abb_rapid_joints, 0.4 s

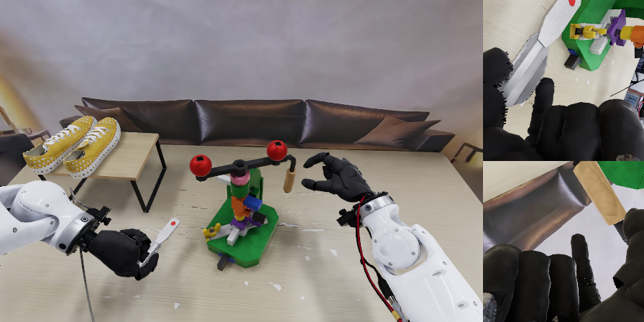R joints -87 -62 80 -86 -22 -21 -3, 528 -173 215, 24 96 -17, -97 24 0, 42, tips -51 -118 198, -29 -167 200, -42 -128 96, -29 -131 86, -8 -124 83. L joints 23 -26 10 -85 124 0 69, 381 218 103, 39 -15 -91, -36 -93 0, 35, tips -20 128 202, -13 170 188, -28 134 93, -16 135 89, 2 128 78. Camera 83 -17 686, 72 1 -69, 1 -100 -1
T_ROB_R: MoveAbsJ [-86.6,-62.0,80.0,-86.3,-22.5,-20.6,-3.5], vmax, fine, tool0;
T_ROB_R: g_MoveTo 41.7;
T_ROB_R: Set_thumb [-50.8,-118.1,198.3];
T_ROB_R: Set_index [-29.1,-167.3,200.0];
T_ROB_R: Set_middle [-42.2,-128.0,96.2];
T_ROB_R: Set_ring [-28.7,-131.2,86.3];
T_ROB_R: Set_little [-8.1,-123.9,83.5];
T_ROB_L: MoveAbsJ [23.5,-25.6,10.4,-84.7,124.1,-0.2,69.3], vmax, fine, tool0;
T_ROB_L: g_MoveTo 35.4;
T_ROB_L: Set_thumb [-19.9,128.2,202.2];
T_ROB_L: Set_index [-12.6,169.6,187.6];
T_ROB_L: Set_middle [-28.2,133.7,93.0];
T_ROB_L: Set_ring [-15.9,135.1,89.2];
T_ROB_L: Set_little [2.2,127.8,77.7];

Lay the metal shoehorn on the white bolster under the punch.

T_ROB_R: g_MoveTo 43.5;
T_ROB_R: Set_thumb [-50.6,-118.2,198.3];
T_ROB_R: Set_index [-28.4,-166.5,199.6];
T_ROB_R: Set_ring [-28.8,-131.3,86.2];
T_ROB_L: MoveAbsJ [21.5,-24.5,9.4,-97.0,122.9,-8.1,61.9], vmax, fine, tool0;
T_ROB_L: g_MoveTo 0.0;
T_ROB_L: Set_thumb [-19.9,128.4,202.1];
T_ROB_L: Set_middle [-28.4,133.9,92.9];
T_ROB_L: Set_ring [-16.0,135.2,89.2];
